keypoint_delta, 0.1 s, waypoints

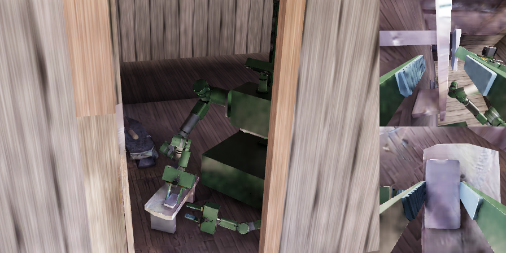R -85 1338 1908, -28 87 -41, -92 -12 37, 52. L -6 1389 1881, -93 -12 34, 12 -99 -3, 62. Base. Camera 1512, 0 44 90, 100 0 0

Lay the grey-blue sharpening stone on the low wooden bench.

R500509501520503492481498508 L500501500500498500500498500 B500500500
